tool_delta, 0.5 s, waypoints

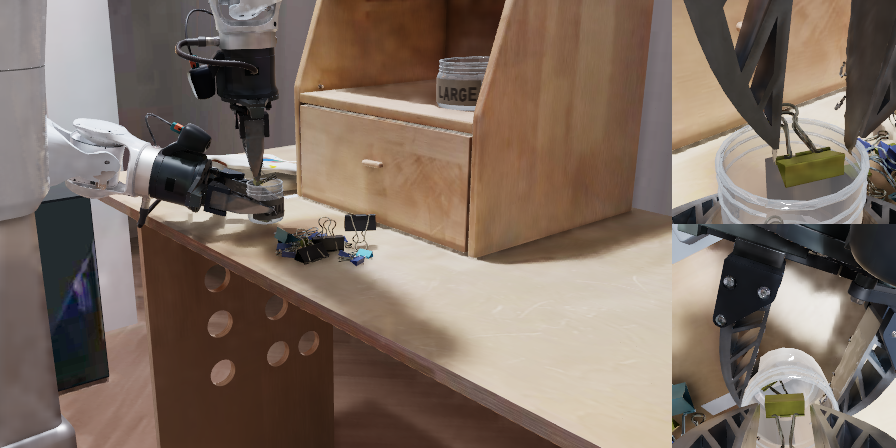R -113 238 1030, 0 100 0, -22 0 97, 22. L -103 288 1035, 96 26 -9, -9 0 -100, 50. Camera 323, 0 29 96, 100 1 0

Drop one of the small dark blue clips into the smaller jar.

R436398502492518559505 L500500500500500500459
